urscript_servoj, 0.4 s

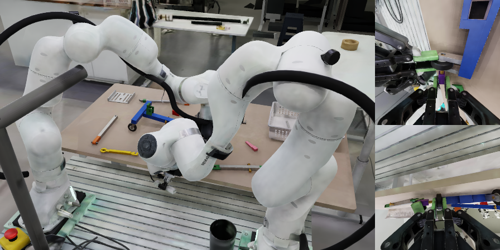R joints 46 -11 40 -154 -48 125 -42, 173 -71 31, 68 -18 -71, 26 97 0, 12. L joints -39 22 -22 -111 -23 116 -123, 183 -126 27, -53 -5 -84, 83 -22 -51, 13. Camera -731 -326 829, 80 24 -55, 29 -96 0
servoj([0.8035, -0.1870, 0.6946, -2.6955, -0.8459, 2.1768, -0.7290]) # right
rq_move(218) # right
servoj([-0.6859, 0.3847, -0.3843, -1.9328, -0.4022, 2.0297, -2.1469]) # left
rq_move(215) # left

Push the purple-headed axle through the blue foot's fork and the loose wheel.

servoj([0.8047, -0.1897, 0.6936, -2.7009, -0.8422, 2.1748, -0.7291]) # right
rq_move(254) # right
servoj([-0.6837, 0.3800, -0.3835, -1.9385, -0.4037, 2.0295, -2.1432]) # left
rq_move(255) # left
